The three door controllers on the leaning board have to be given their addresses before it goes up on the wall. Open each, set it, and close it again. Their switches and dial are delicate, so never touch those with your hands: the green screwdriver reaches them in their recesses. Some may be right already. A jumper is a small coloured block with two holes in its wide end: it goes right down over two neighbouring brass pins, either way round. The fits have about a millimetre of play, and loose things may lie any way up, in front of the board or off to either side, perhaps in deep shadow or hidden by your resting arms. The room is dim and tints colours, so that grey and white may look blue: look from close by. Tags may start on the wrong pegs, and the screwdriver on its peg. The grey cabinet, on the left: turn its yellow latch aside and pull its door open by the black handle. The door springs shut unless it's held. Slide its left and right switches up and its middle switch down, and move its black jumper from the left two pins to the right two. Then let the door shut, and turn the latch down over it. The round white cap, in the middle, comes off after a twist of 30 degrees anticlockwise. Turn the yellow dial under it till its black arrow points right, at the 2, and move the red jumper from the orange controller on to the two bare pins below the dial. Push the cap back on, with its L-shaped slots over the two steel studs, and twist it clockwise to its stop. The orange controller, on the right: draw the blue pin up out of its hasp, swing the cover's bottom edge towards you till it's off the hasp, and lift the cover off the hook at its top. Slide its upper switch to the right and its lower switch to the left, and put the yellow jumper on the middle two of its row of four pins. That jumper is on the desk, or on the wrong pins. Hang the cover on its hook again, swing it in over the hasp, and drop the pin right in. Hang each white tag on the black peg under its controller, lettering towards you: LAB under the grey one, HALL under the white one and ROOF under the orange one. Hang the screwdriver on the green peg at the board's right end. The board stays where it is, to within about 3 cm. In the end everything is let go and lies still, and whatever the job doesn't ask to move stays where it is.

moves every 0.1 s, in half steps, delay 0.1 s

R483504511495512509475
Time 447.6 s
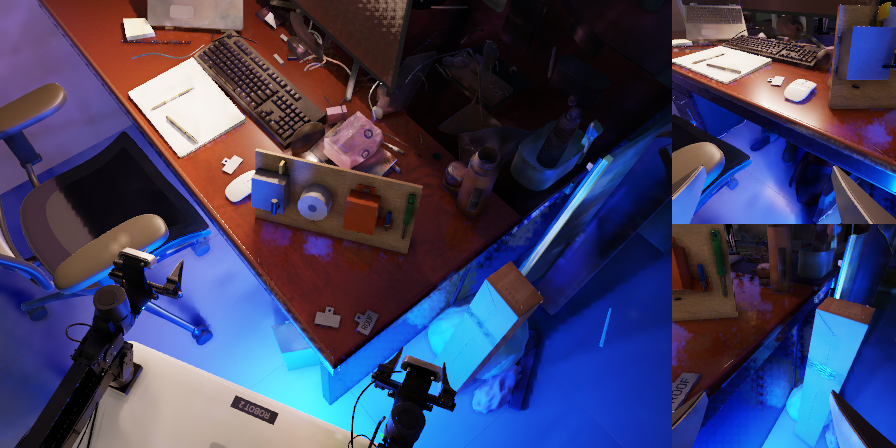C559 R545789343535525590593500464088 L404786400531521592595498468088

R466508523490526517475
R467500524493540520486
R475492523498548520500
R471492525499546524500
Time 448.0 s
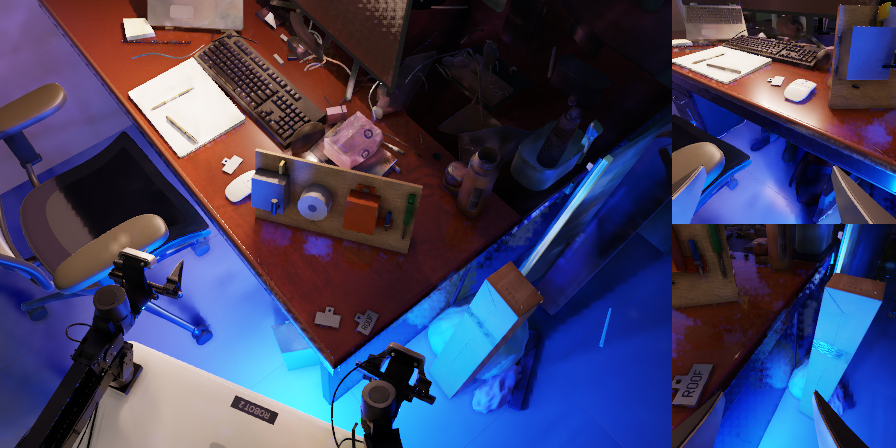C559 R537792348544539581587503451064 L404786400531521592595498468088

R467496526499544524500
R465504525497544525500
R465508521493542525500
R464510519492542523500
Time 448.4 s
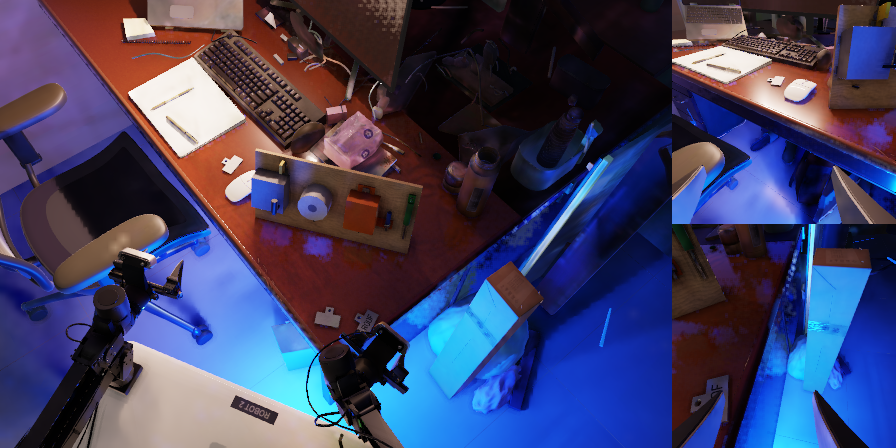C559 R529792354556551566571511431064 L404786400531521592595498468088

R466512516489542522500
R466512516489540522500
R463512515489540522500
R459512515488538522500
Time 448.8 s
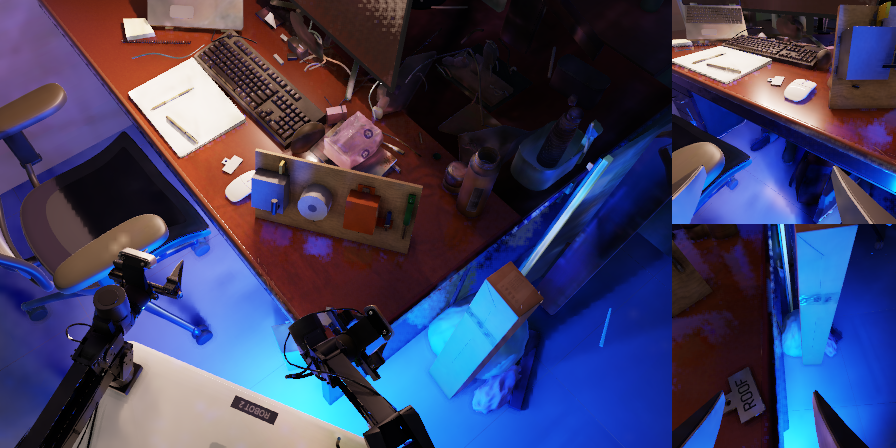C559 R520794360561563548551515415064 L404786400531521592595498468088

R460512514487538521500
R462512513487538521500
R460512512484536519500
R461510511484536519500
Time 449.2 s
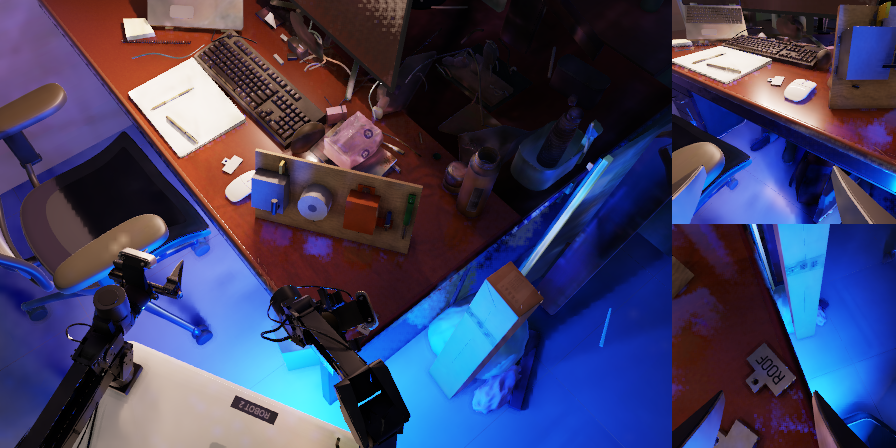C559 R511797365560575529528515405064 L404786400531521592595498468088

R461510511484536519500
R461510511482538520500
R460510512482538520500
R463508509482536518500
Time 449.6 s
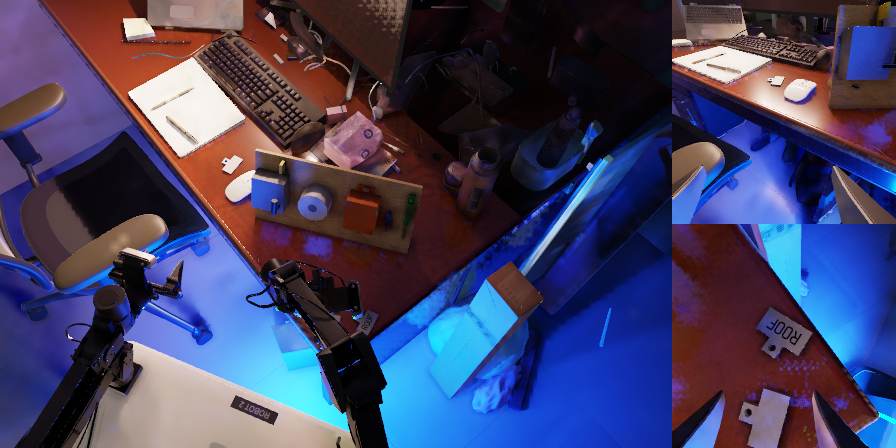C559 R502799371552585510504509401064 L404786400531521592595498468088

R467506505483530516500
R478502500487524510500
R486504497488518507500
R488506496490516506500
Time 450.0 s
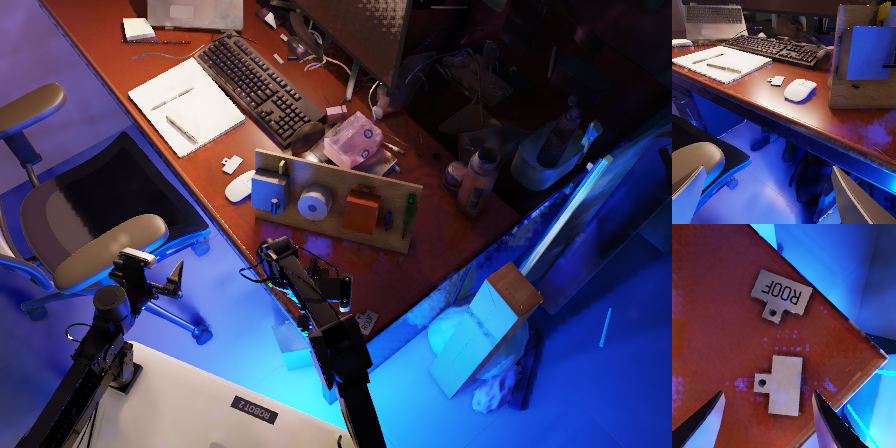C559 R496801374544590497488503401064 L404786400531522592595498468088

R493504494491512504500
R500506489494506500500
R506508489495502498500
R506512489
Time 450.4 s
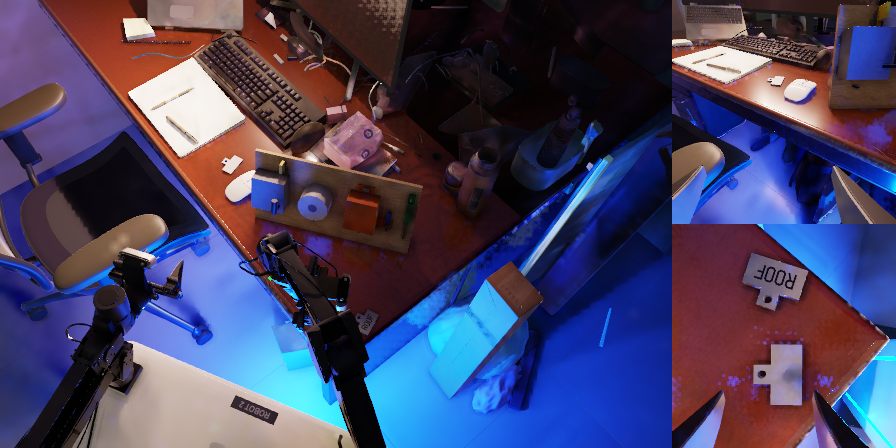C559 R495803374541591493483500401064 L404786400531522592595498468088

R505512491
R506512493496502500500
R506508493
R507504491
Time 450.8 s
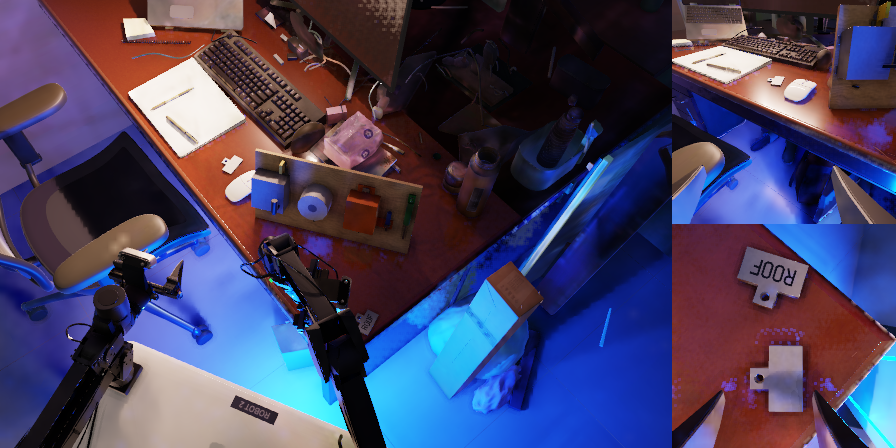C559 R495806374541591492482500402064 L404786400531522592595498468088

R504500490
R504498490
R505496491
R505496491
R505496491
R505496491
R505496491
R503496492
R503496492
R504496490
R504496490
R504496490
R505496491
R505496491
R505496491
R505496491
R505496491
R503496492
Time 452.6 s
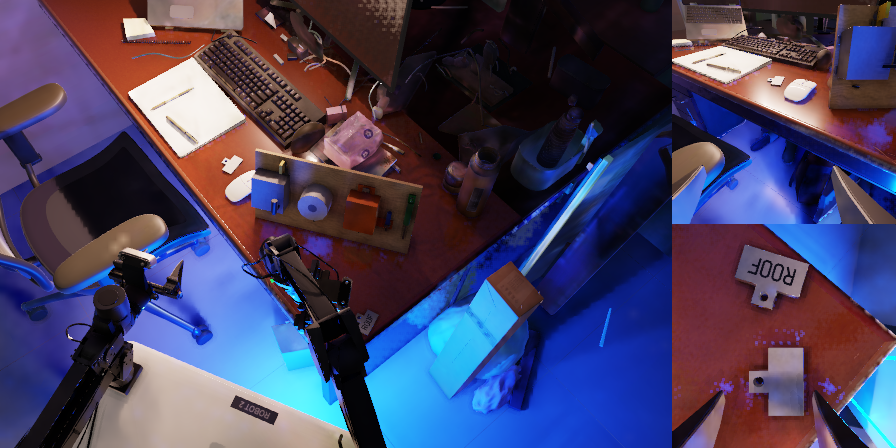C559 R495806374541591492482499402064 L404786400531522592595498468088

R501496493
R500498496
hold
hold
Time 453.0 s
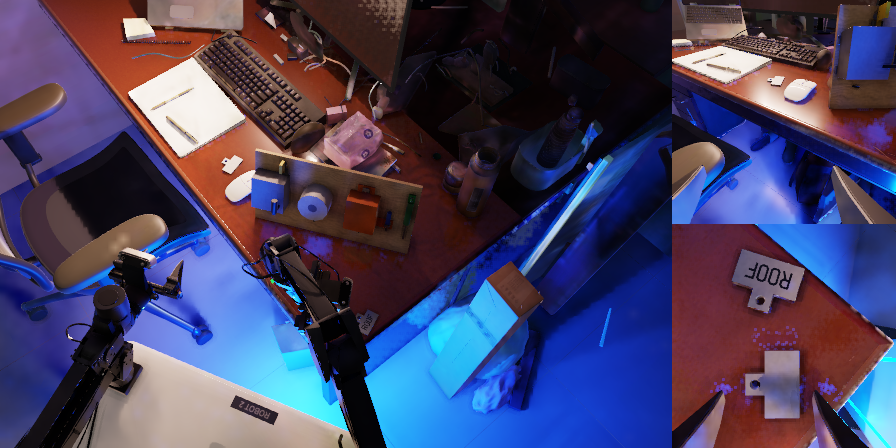C559 R496806373541591491482498402064 L404786400531522592595498468088

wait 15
R503508501
R503516501
R503520503
R502514504
R502514504
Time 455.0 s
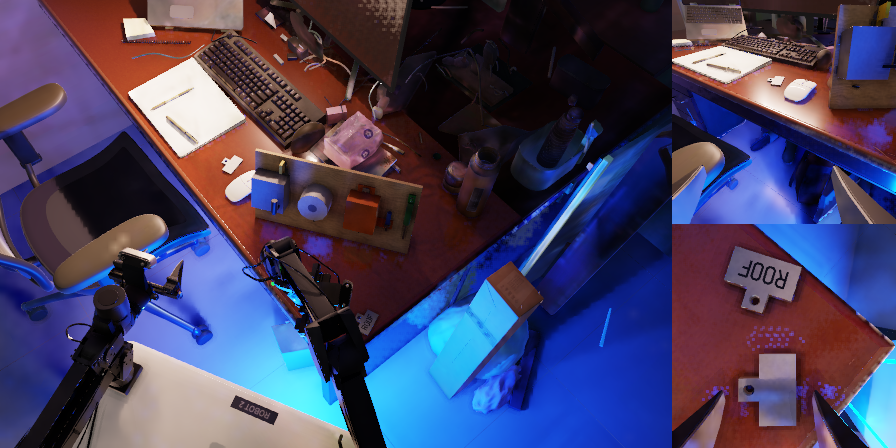C559 R496808372542590490482498402064 L404786400531522592595498468088

R502516504
R502518504
R503518503
R503514503
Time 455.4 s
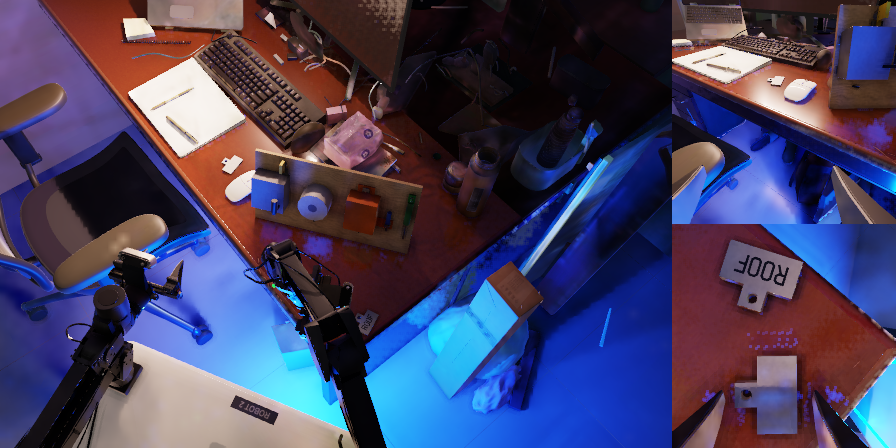C559 R496811372541591490482498402064 L404786400531522592595498468088

R502508506
R500504506
R502504504
R502506504
R502506504
R502506504
R502506504
R502504504
R501504502
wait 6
R501502502502500499460 L530494499495512493484
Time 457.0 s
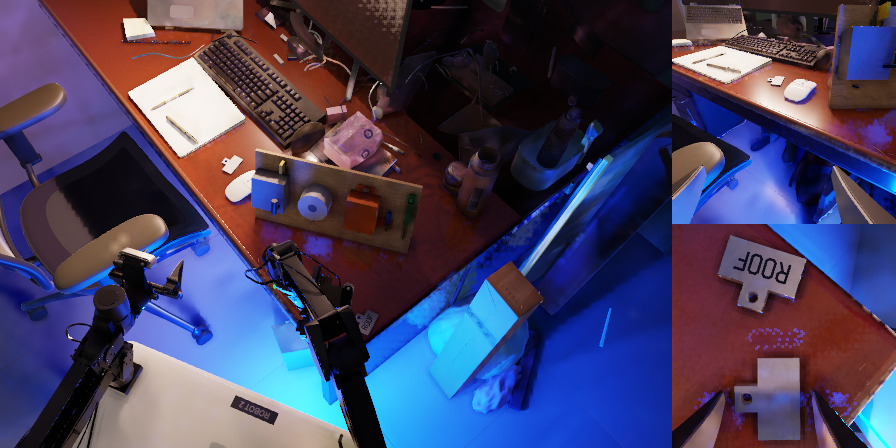C559 R496811373541591491482498402064 L404786400531522592595498468088

R501502502502500499460 L561488497492524486484
R498502496498500501460 L553480498496520484491
R498502496498500501460 L556470499499520481500
R498502496498500501460 L566472499494524479500
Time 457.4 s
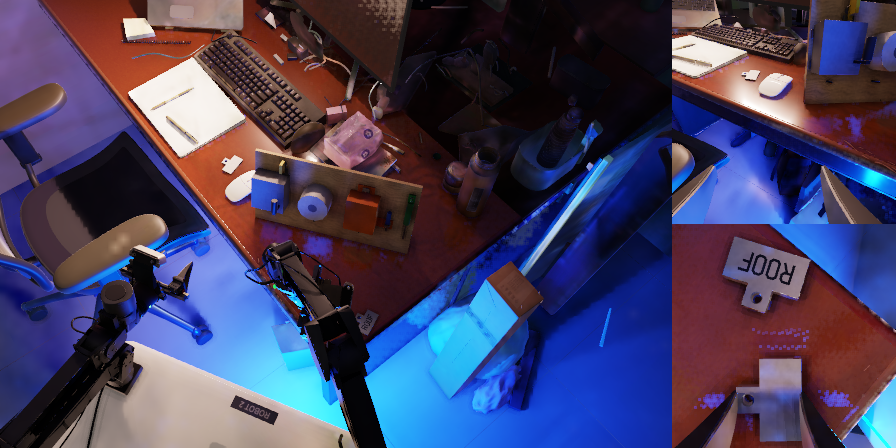C559 R497811373542590492482499402044 L413786400544526586590490457073

R498502496498500501460 L556474499497522482500
L556470499498522479500
R498502496 L568472498495526478500
L558472498497520482500
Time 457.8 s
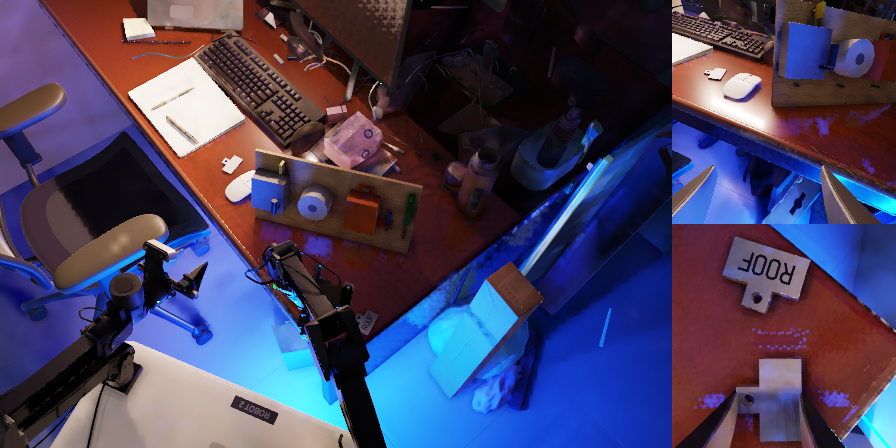C559 R497811373542590492482499402044 L425785399559526576581479445073

R500472500502498506490 L551468499497520482500
R501442502504496509490 L556472499495520483500
R502428504506496509490 L559476496495522483500
R506438510513492516490 L565472495495526478500
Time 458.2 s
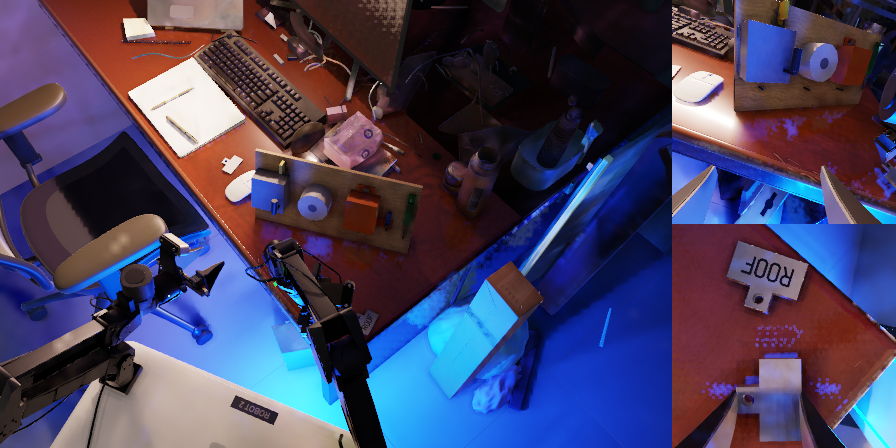C559 R496805374538592494484500401044 L435783399570524567571469437073

R507458512516488524490 L574468496495528476500
R502472516516490519490 L557470496496522480500
R502472521519488520490 L557468496496522480500
R502470521519484527490 L568472496494526479500
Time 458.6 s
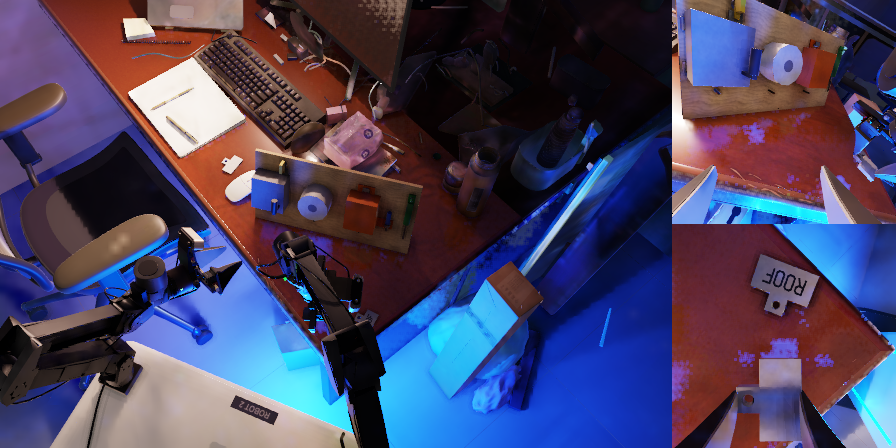C559 R497801374526596502490505401044 L446780398581520555558459430073

R502470521517488521490 L554474495495522483500
R501470523520488522490 L556470494496522480500
R500470522521486526490 L567472494494528479500
R500470522519488520490 L553476493495522483500
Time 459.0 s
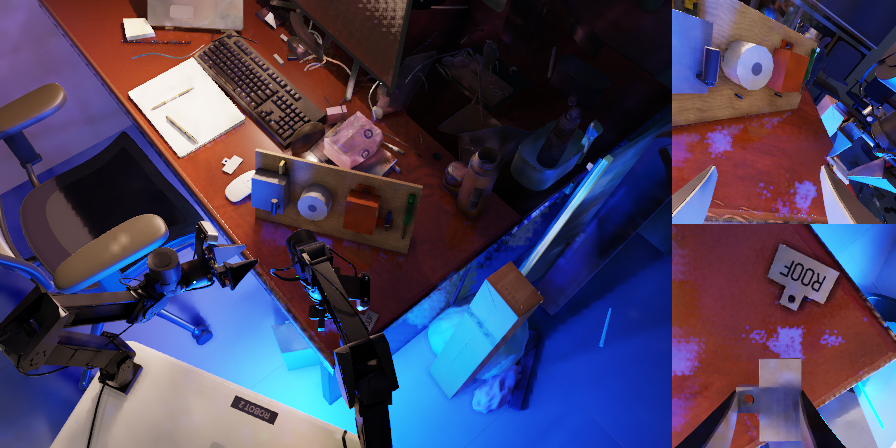C559 R497797377510599512497513401044 L457778398590514541542449425073

R501470523520488522490 L553474493495524483500
R500468522521484526490 L566474492492526480500
R500468522520488522490 L553478491493522483500
R499466524520488522490 L553474491495524483500
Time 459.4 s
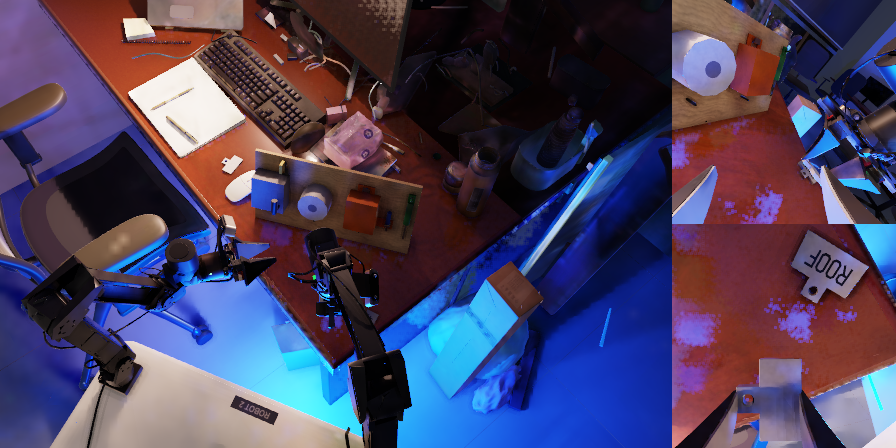C559 R499793380495597522501522402044 L468775397596507527526442423073

R498466522521486526490 L564474493492528480500
R499468520520488522490 L551480492493522483500
R501466523522488521490 L550478490493522483500
R499464524524486527490 L562474492492526481500
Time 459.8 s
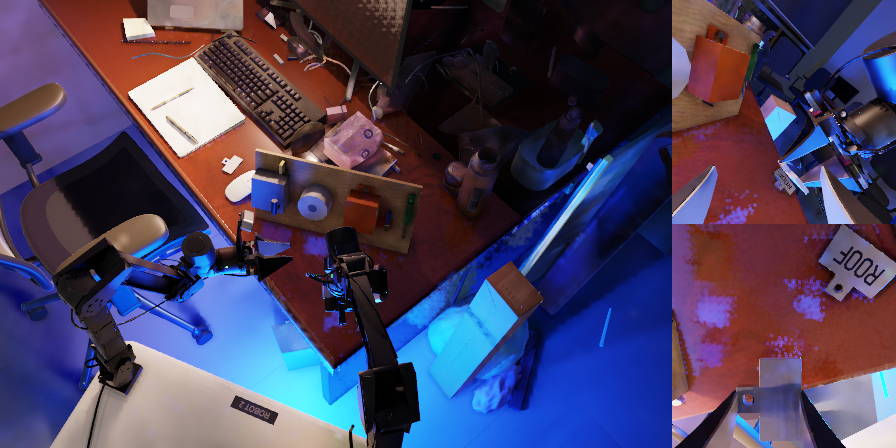C559 R499790382480594528504530405044 L478773397599499514510437423073

R498466522520488522490 L550480490494522485500
R500466522521488520490 L550482490495516489500
R497466519519488520490 L562480494495514489500
R498462520522488523490 L569480495495514489500
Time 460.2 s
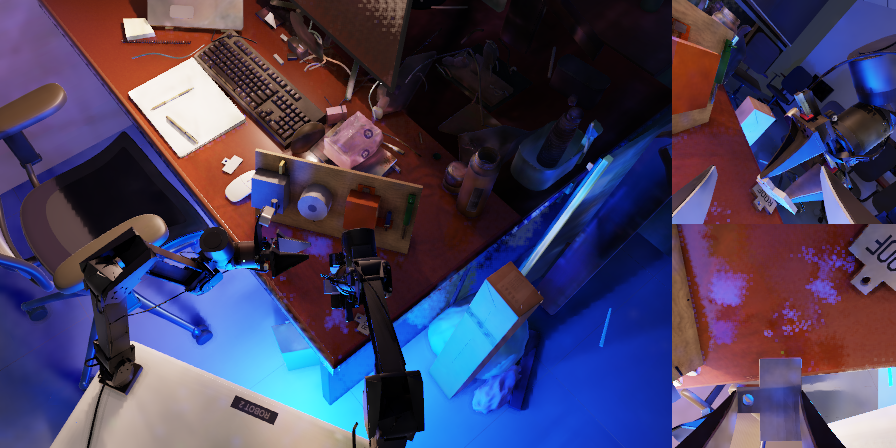C559 R499786384465587534506538408044 L490771396600491502496433426073

R501458523524486527490 L540486497497508493500
R502454525528484532490 L514492497
R501450528529480534490 L502492499
R501448528531480535490 L500492500
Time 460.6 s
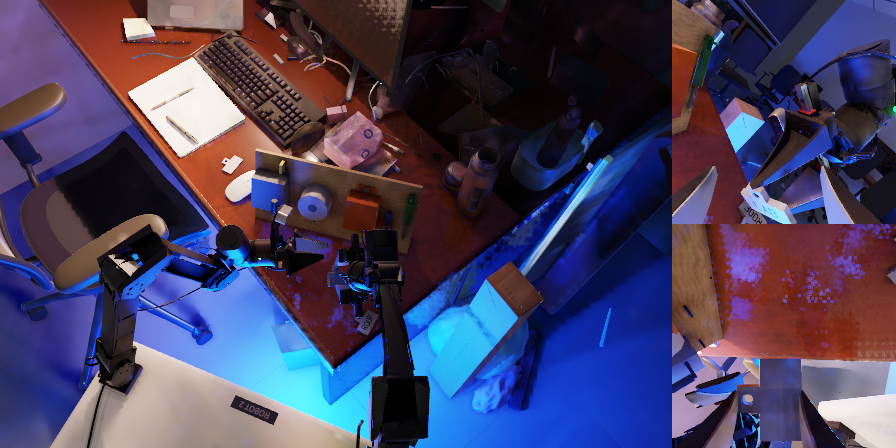C559 R501782387447575540504549413044 L495770395599489499492432427073

R498450527531480535490 L500492500
R497450525530480535490 L500494500
R498454522528480532490 L500494500
R499456520525482529490 L500494500
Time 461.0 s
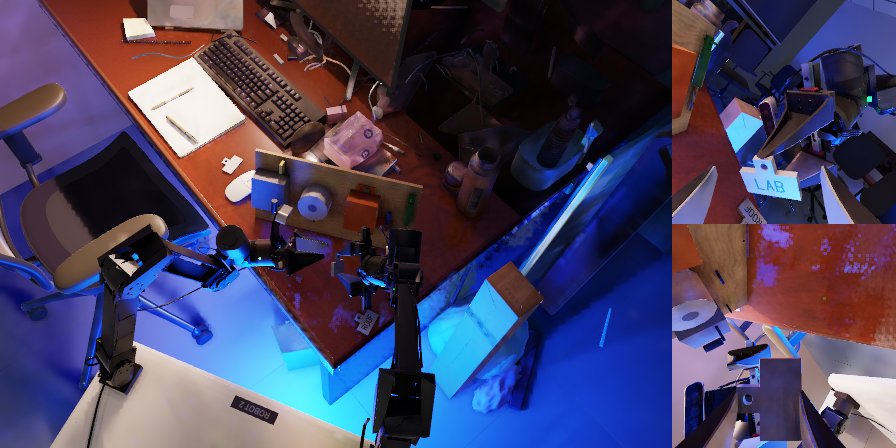C559 R501776391429556543501561421044 L495770395599489499492432427073

R499458518524486522490 L500494500
R498466512519490514490 L500494500
R500468511516492513490 L500494500
R500470511515492515490 L500496500
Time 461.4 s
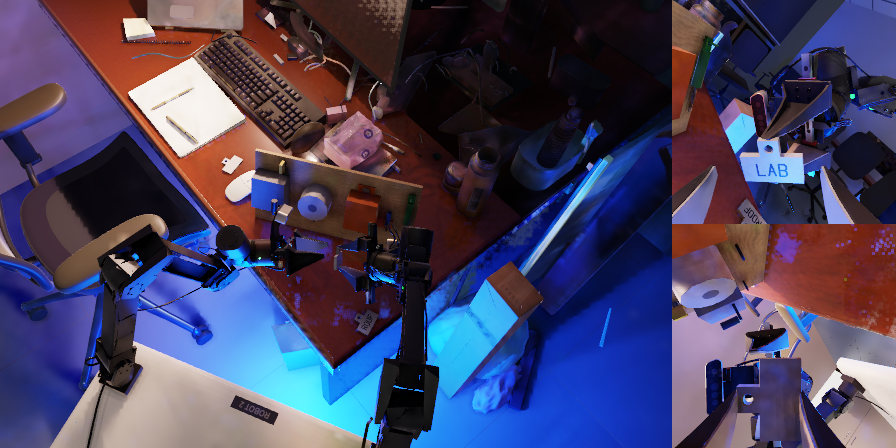C559 R501773393421545542498567426044 L495770395599489499491432427073

R501466513518490517490
R501464513519490516490
R499468509516492513490
R499474507514494507490
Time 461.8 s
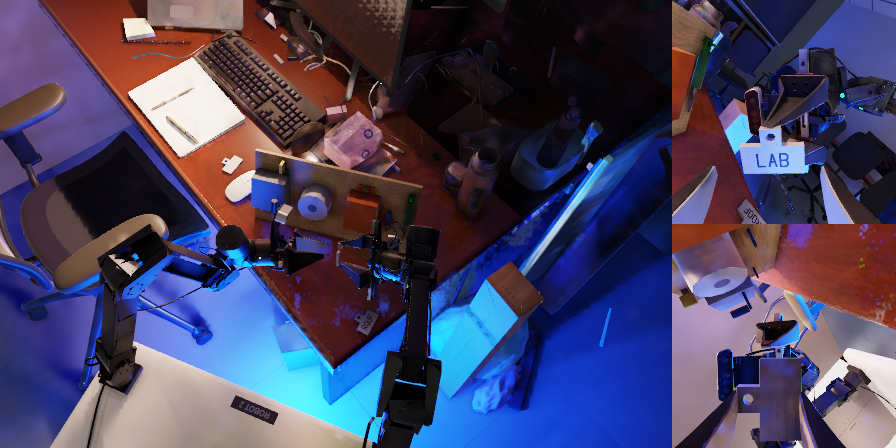C559 R502770394416535541495571429044 L495769395599489499491432427073

R498478505510496504490
R500480504510498503490
R499480503510498503490
R499482503508498503490
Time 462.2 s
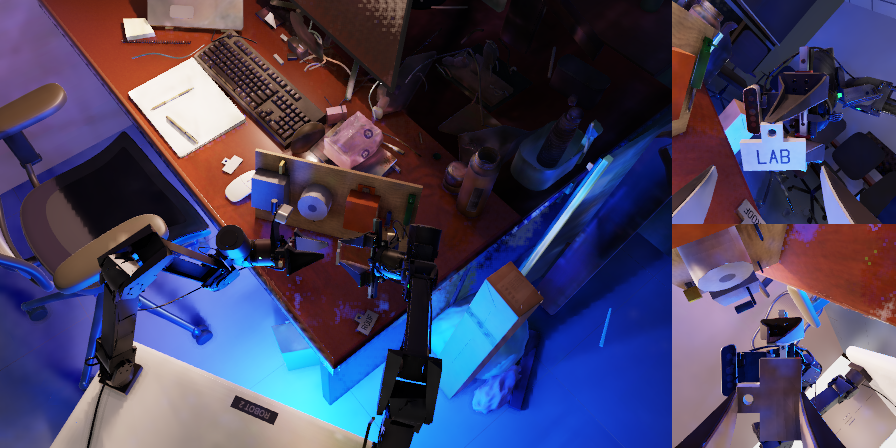C559 R502770395415534541495572431044 L495769395599488499491432427073

R498482501505498502490
R499482503505498502490
R499482503507498501490
R499484503507498501490
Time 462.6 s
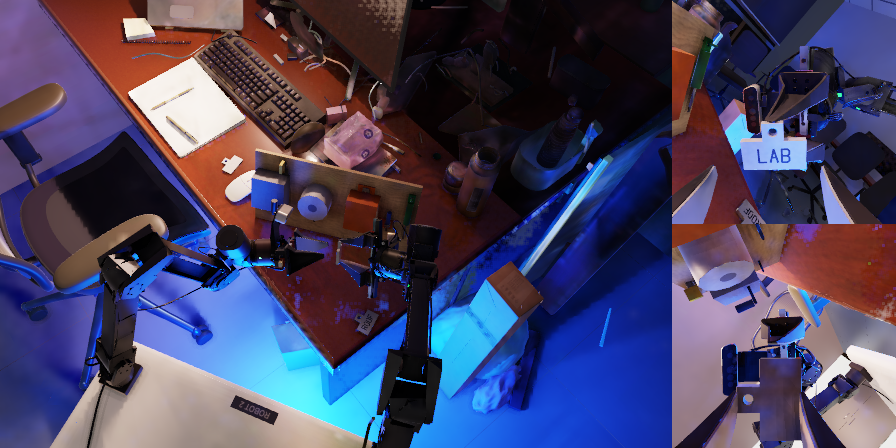C559 R502769395415533541495572430044 L495769395599488498491432427073

R499484503507498501490
R499484503507498501490
R499484503507498501490
R499484503507498501490
R501486502507498501490
R500488500
R500492500
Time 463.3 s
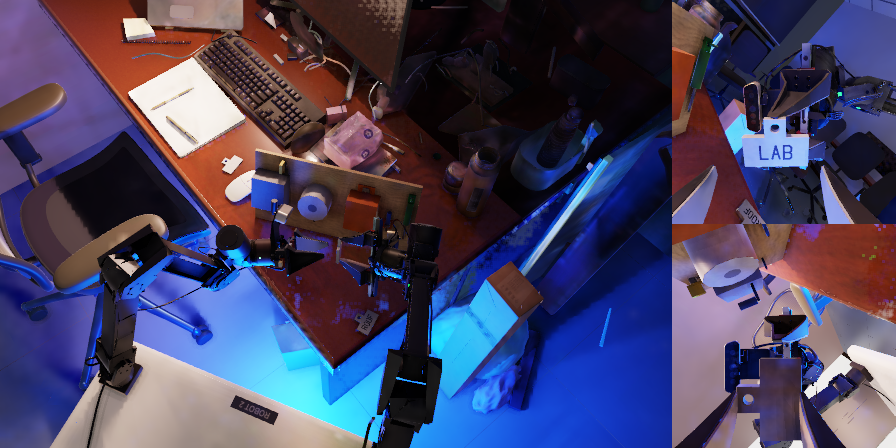C559 R502768395414532541495573432044 L495769395599488498491432427073

R500494500
R500494500
R500494500
R500494500
R500494500
R500494500
R500494500
R500496500
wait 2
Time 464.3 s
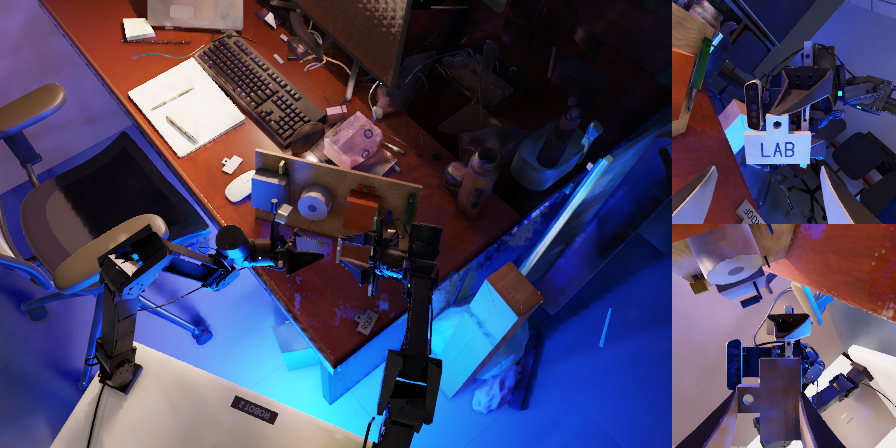C559 R502768395414531541495574433044 L495769395599488498491433427073

hold
L505496496499496498500
L510492492500492494500
L517494493498494496500
L522498500
L521502504
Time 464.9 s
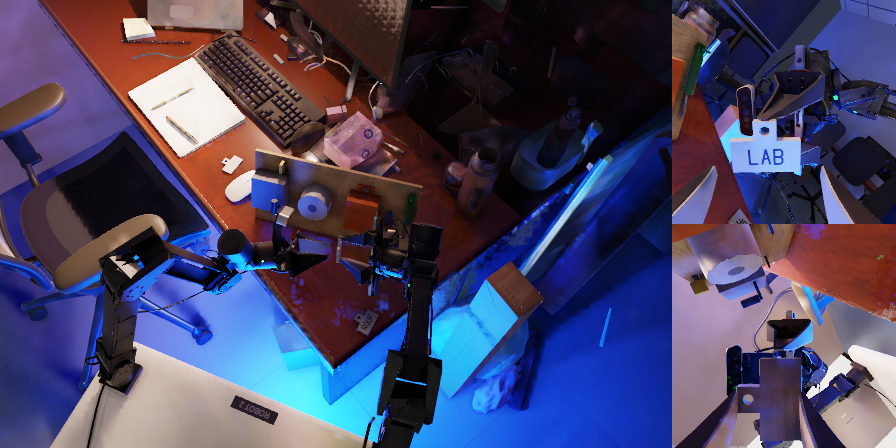C559 R502768395414531541495574433044 L497766394599485501490433426073

L514510503
L512512504
L514510503
L518508501
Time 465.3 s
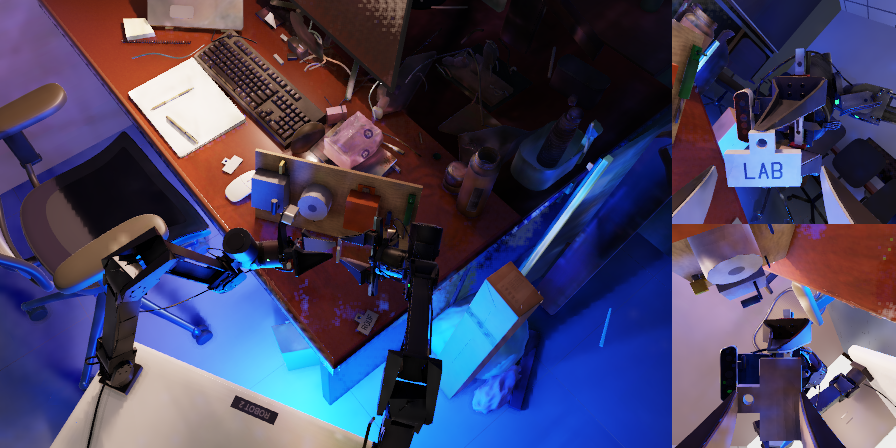C559 R502768395414531541495574433044 L500766394599485501491433427073

L518508501
L514510503
L509512505
L505512502
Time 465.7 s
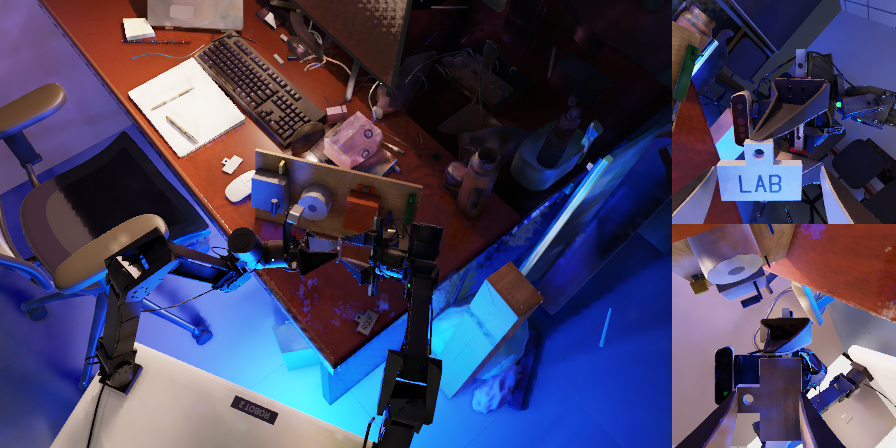C559 R502768395414531541495574433044 L502766394599485501491433427073

L503512503
L503510501
L503510501
L502510504
L502510504
L502510504
L503510501
L503510501
L501508502
L501508502
